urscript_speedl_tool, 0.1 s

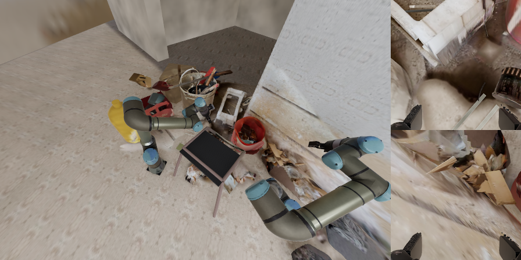R 780 749 412, 16 88 44, -93 -1 37, 88. L 122 928 825, 31 91 28, 37 15 -92, 87. Camera 1163, 0 80 60, 100 0 0

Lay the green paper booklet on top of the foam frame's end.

speedl(in_tool([0.000, 0.000, 0.000, 0.00, 0.00, 0.00]), a=5) # right
rq_move(0) # right
speedl(in_tool([-0.277, 0.093, -0.013, -0.02, -0.06, 0.82]), a=5) # left
rq_move(1) # left
